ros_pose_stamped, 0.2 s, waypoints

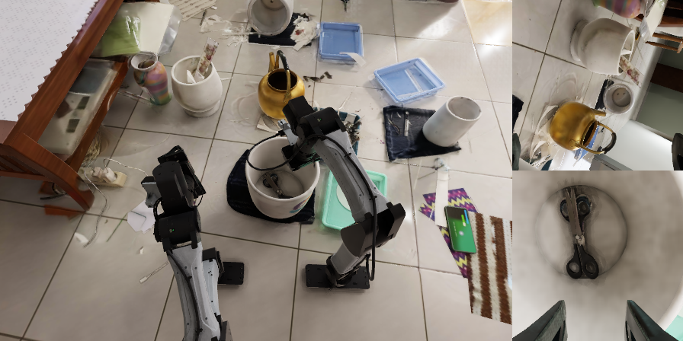R 285 -54 256, 18 9 -98, 46 -89 0, 40. L 234 258 321, 87 19 -46, 40 28 87, 97. Camera -129 41 971, 47 3 -88, 3 -100 -2
right_pose: {position: {x: 0.2855, y: -0.0539, z: 0.2561}, orientation: {x: -0.967, y: -0.233, z: -0.097, w: 0.023}}
right_gripper: {position: 0.0398}
left_pose: {position: {x: 0.2344, y: 0.2584, z: 0.3212}, orientation: {x: 0.469, y: 0.712, z: 0.374, w: 0.363}}
left_gripper: {position: 0.0975}

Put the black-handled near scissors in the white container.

right_pose: {position: {x: 0.3082, y: -0.1278, z: 0.2750}, orientation: {x: -0.982, y: -0.114, z: -0.153, w: 0.014}}
right_gripper: {position: 0.0407}
left_pose: {position: {x: 0.2343, y: 0.2584, z: 0.3213}, orientation: {x: 0.470, y: 0.712, z: 0.375, w: 0.362}}
left_gripper: {position: 0.0982}
